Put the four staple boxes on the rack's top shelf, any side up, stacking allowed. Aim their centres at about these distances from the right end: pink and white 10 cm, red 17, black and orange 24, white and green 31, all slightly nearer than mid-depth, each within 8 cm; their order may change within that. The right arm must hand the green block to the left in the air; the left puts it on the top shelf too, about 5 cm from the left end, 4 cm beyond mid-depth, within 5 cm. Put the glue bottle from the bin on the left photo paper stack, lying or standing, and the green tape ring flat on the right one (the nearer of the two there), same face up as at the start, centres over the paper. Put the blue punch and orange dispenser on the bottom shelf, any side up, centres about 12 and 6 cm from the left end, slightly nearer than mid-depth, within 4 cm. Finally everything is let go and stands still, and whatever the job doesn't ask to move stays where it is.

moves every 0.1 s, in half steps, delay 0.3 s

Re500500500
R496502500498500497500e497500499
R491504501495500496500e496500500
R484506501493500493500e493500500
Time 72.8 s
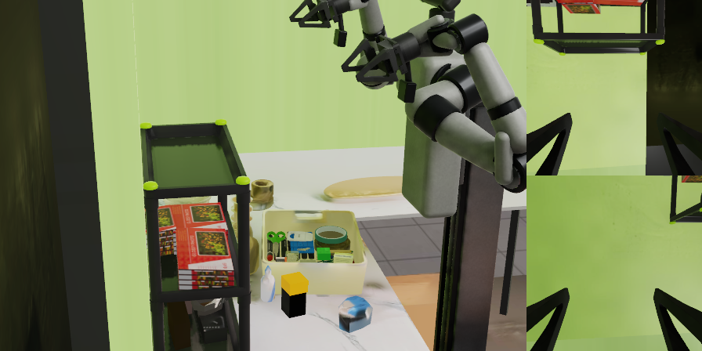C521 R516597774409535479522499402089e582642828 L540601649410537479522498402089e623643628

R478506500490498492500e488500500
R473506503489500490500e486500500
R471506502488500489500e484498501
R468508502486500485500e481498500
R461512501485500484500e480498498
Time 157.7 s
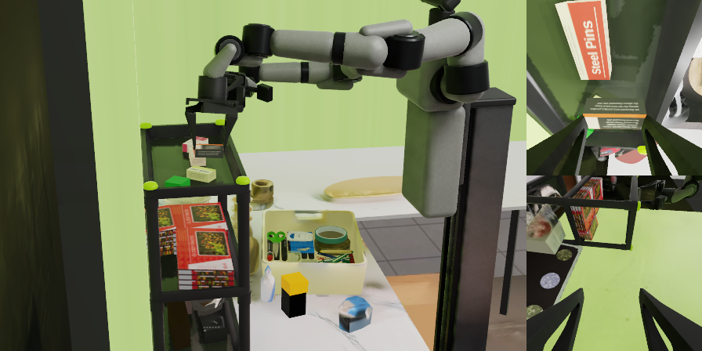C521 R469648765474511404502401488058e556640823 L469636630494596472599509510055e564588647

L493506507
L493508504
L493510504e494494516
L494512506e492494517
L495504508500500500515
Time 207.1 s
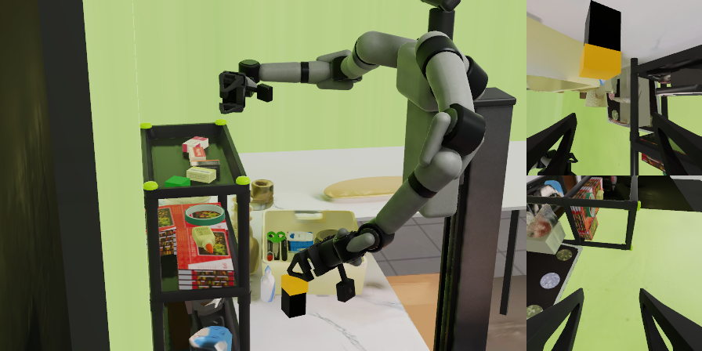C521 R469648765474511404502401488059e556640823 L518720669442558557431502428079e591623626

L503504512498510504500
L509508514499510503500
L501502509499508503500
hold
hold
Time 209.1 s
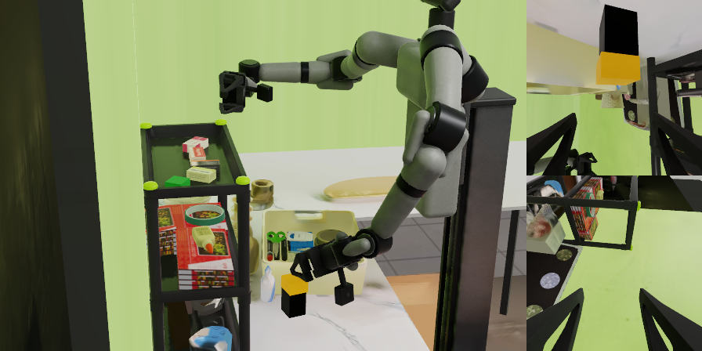C521 R469648765474511404502401488059e556640823 L520722673447556564423500437079e583623630

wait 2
L484524512
L472542523
L470546531
L486528526
L490528514e468514525
L490530511e465514527
L491528515
L482512521
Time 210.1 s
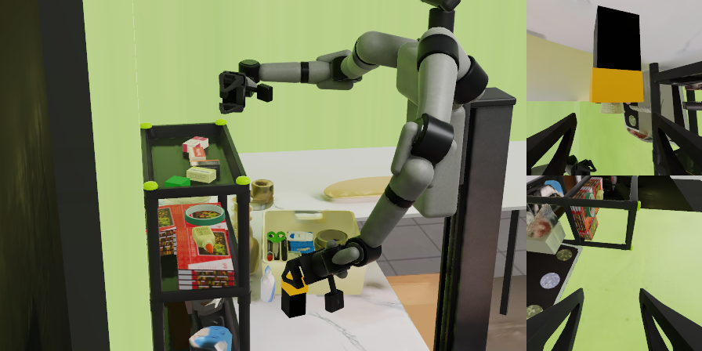C521 R469648765474511404502401488059e556640823 L515729677447556564423500437079e578630633

L489514509
L496518505e480508520
L498514508e476506522
L496510512
L484502508
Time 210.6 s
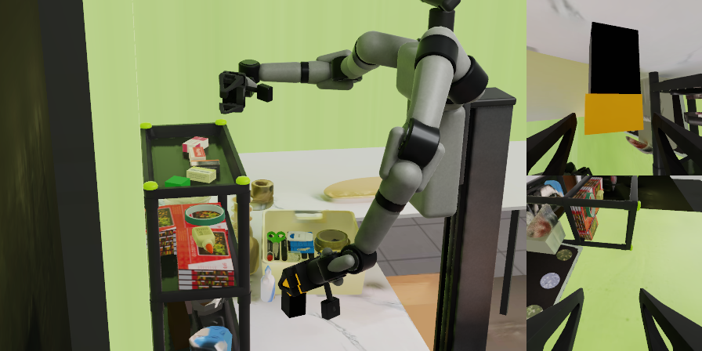C521 R469648765474511404502401488059e556640823 L513735679447557563423499436079e573633637

L489508505
L495506503e485504517
L499504506502498499460e485500514
L502502506500500500460
L492496503501498502469
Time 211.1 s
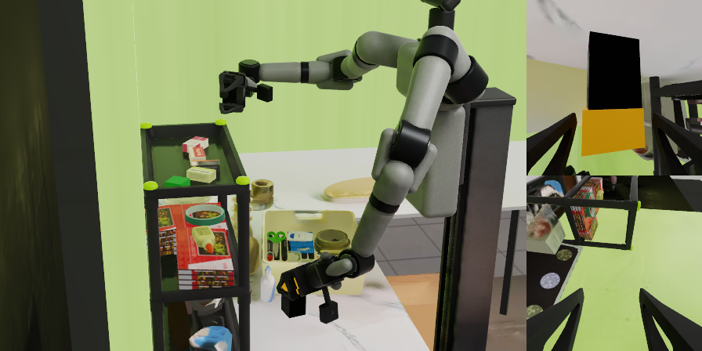C521 R469648765474511404502401488059e556640823 L512737680447557563423499436079e570635640

L497498502500500500483
L497498502500500500484
L497498502500500500484
hold
hold
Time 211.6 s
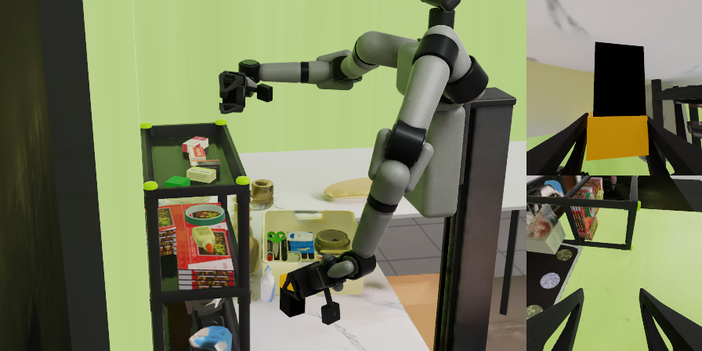C521 R469648765474511404502401488059e556640823 L513739680448557563423500436052e569635642

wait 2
L503480498
L507458496
L496438472500488504490
L491438434495474508490
L483456418495466510490
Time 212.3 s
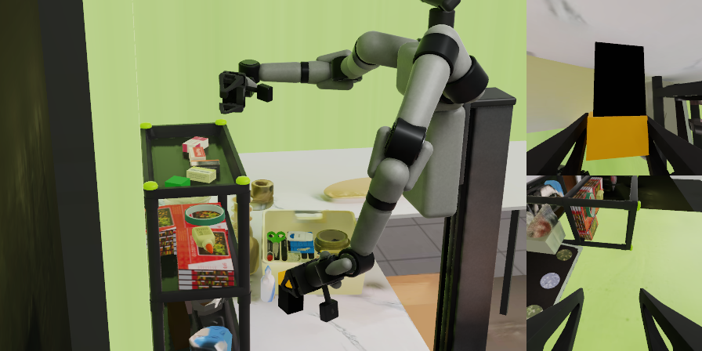C521 R469648765474511404502401488059e556640823 L512735682448556564422500437052e569633641

L480470420496464512490
L489488453500476507490
L489492457500476507490
L481492444499468510490
L478494429498460511490
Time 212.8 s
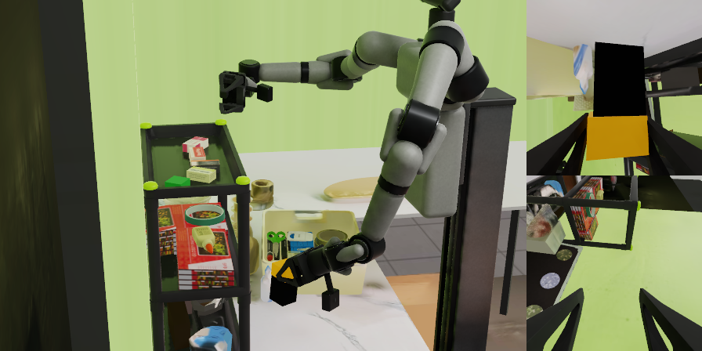C521 R469648765474511404502401488059e556640823 L508725669432553551437493423052e573623636

L483498425498460511490
L482496431499462513490
L482496431499462513490
L484496427498460511490
L486496421495460510490
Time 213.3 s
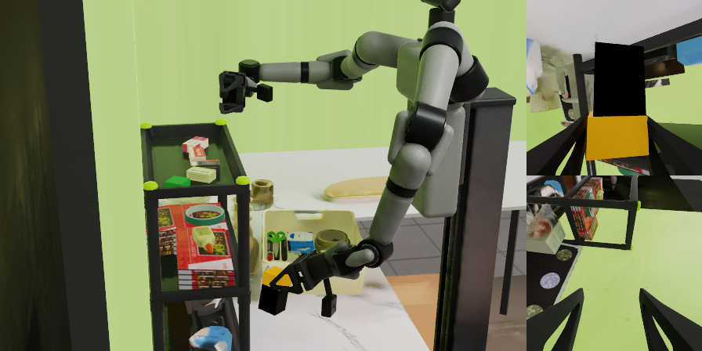C521 R469648765474511404502401488059e556640823 L502722654416546527463487408052e576624634

L487492423496460512490e518516491
L487490428499460513490e516516492
L493494433499462510490
L495498444499464510490
L485494446499462510490
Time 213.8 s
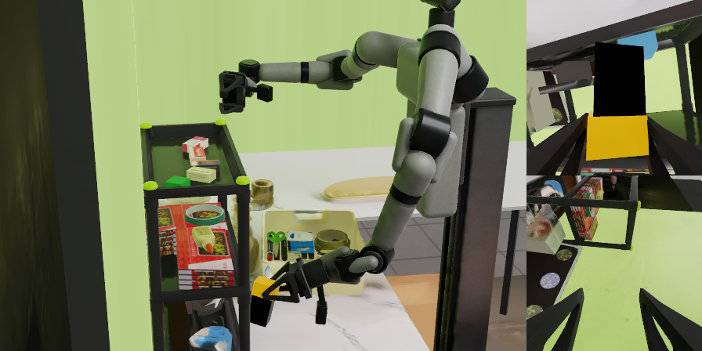C521 R469648765474511404502401488059e556640823 L495719637407536496498482402052e578627633

L477492446498460511490
L467496455499462510490
L461498461499462510490
L454512468500462504490
L447526472500462500490
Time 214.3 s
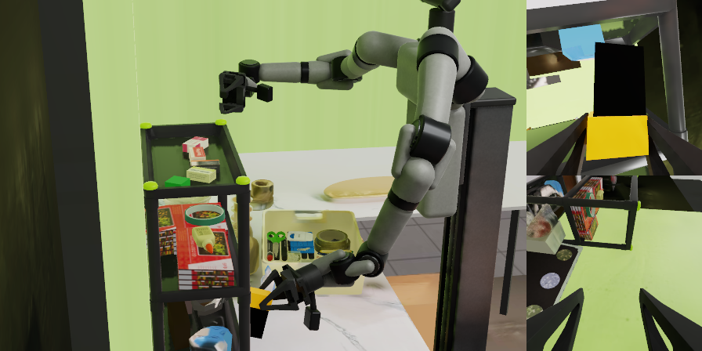C521 R469648765474511404502401488059e556640823 L491717622411528465532482407052e577631634

L465520489500478500490e481536522
L467526490505484497490e485534521
L467536478507484493490
L478526473506486494490
L475524494512494497490
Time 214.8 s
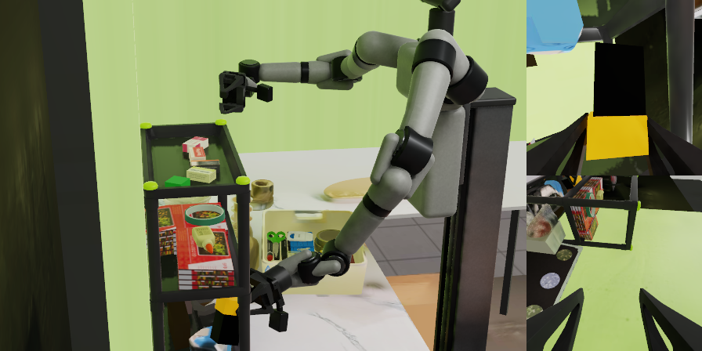C521 R469648765474511404502401488059e556640823 L478718615423524441557485419052e570639640

L472522489516494495490
L478516483513492494490
L487518487515494493490
L489522490517496494490
L494520490516496495490
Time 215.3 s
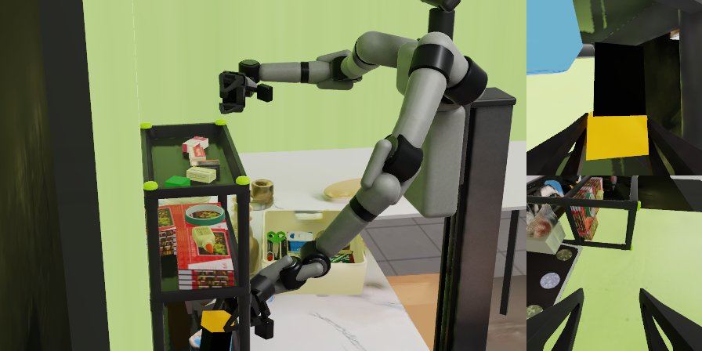C521 R469648765474511404502401488059e556640823 L472724610431533436565489425052e566644645

L497516492510496496490
L501516497508498497490
L500518500508500497490
L504522500508500495490
L505520497508498495490
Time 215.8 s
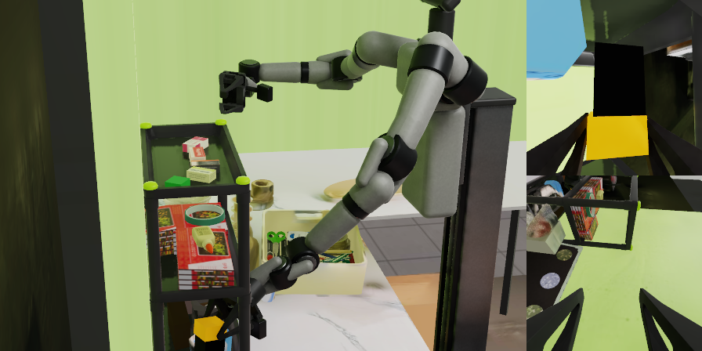C521 R469648765474511404502401488059e556640823 L468726607435542437568495427052e563644647

L503516498508498497490
L503512498
L504510500502500499514
L506508501502502499514
L503506501502502499513
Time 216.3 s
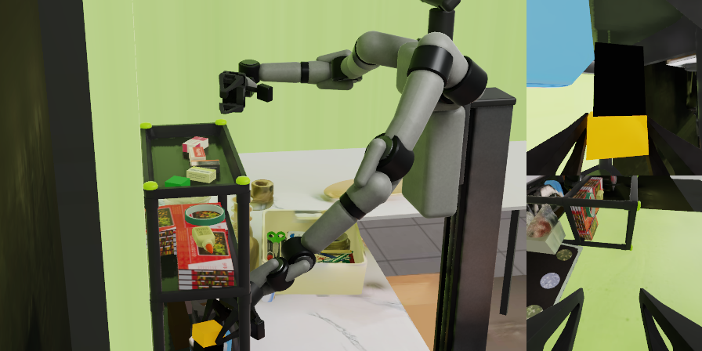C521 R469648765474511404502401488059e556640823 L468729606436548439568498427052e562645649

L504506500
L504504500
L505504497
L503504501
L501504502
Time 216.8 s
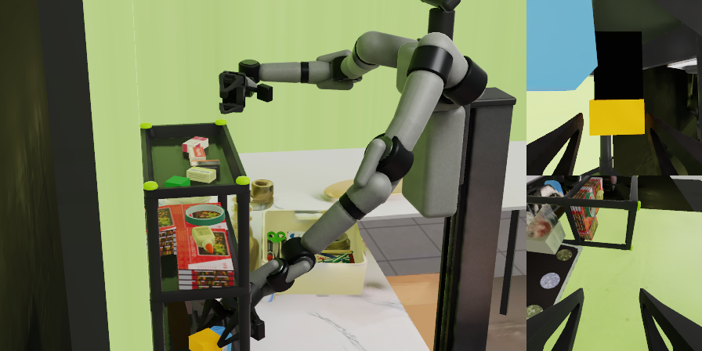C521 R469648765474511404502401488059e556640823 L468729607436549440568499427065e562645649

hold
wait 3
L504496502
L506494506
L507488507
L509484504
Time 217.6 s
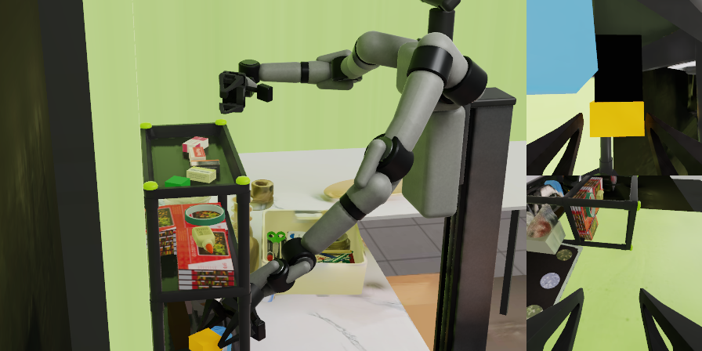C521 R469648765474511404502401488059e556640823 L468730607436549441568499426065e562645649

L509480504
L510478505
L511478507
L513476509
L520468513
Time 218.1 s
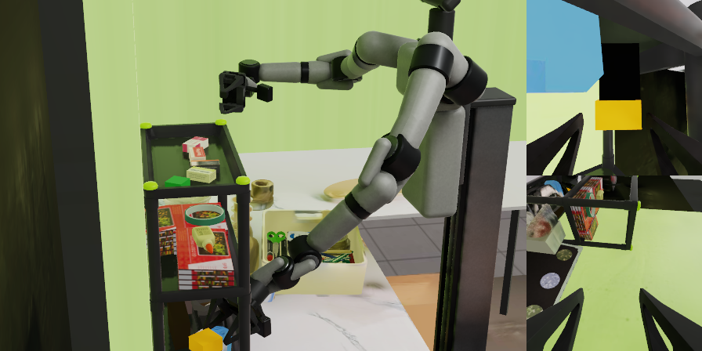C521 R469648765474511404502401488059e556640823 L471729611436550442567499426065e565643645

L526460522
L544474517
L560490509497498502500
L571504504
L552506503
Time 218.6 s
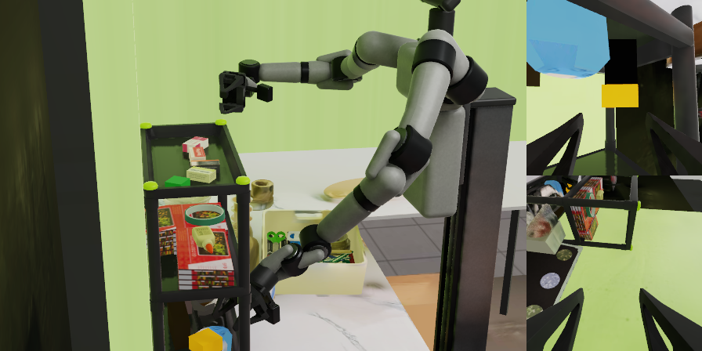C521 R469648765474511404502401488059e556640823 L476724616435550442566499425065e570637639

L553466504
L569428504501498502500
L549440495e547448466
L511462476495494503500e525482484
L497488488
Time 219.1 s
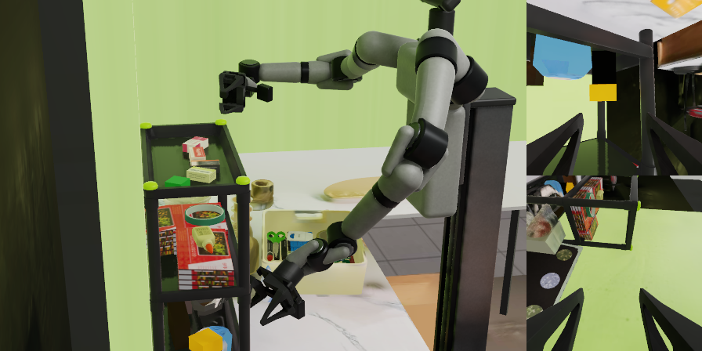C521 R469648765474511404502401488059e556640823 L492722620436551442566499425065e577632633

L504506510
L503504508
L500498507
L499498506
hold
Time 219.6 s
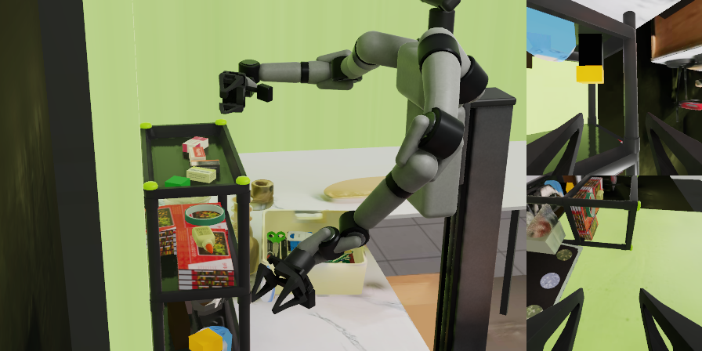C521 R469648765474511404502401488059e556640823 L495715616437548440568499427065e582626629

hold
hold
hold
hold
hold
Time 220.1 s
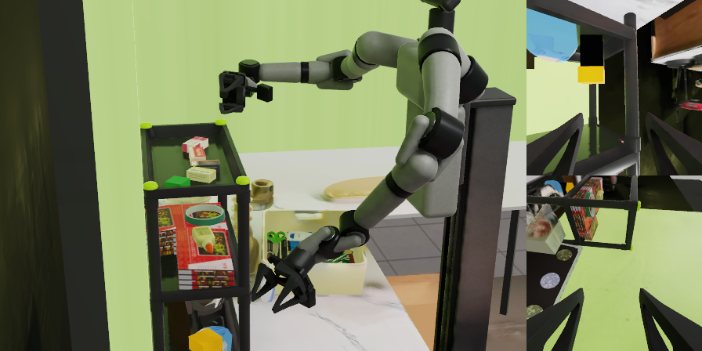C521 R469648765474511404502401488059e556640823 L495715617437549440568499427065e582626629

hold
hold
hold
hold
hold
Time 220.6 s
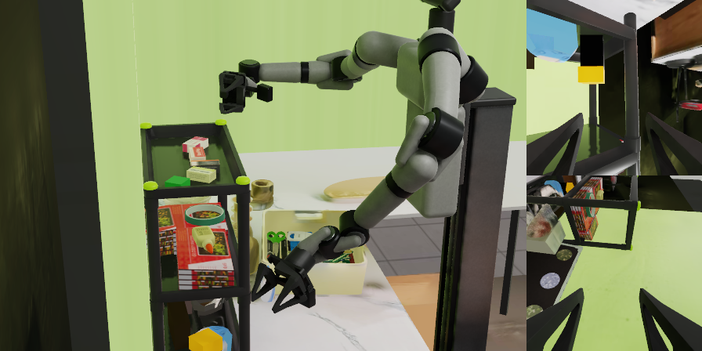C521 R469648765474511404502401488059e556640823 L495715617437549440568499427065e582626629

hold
hold
hold
hold
hold
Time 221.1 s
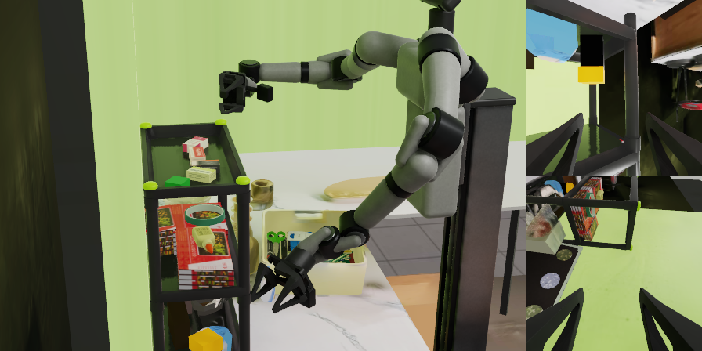C521 R469648765474511404502401488059e556640823 L495715617437549440568499427065e582626629

done
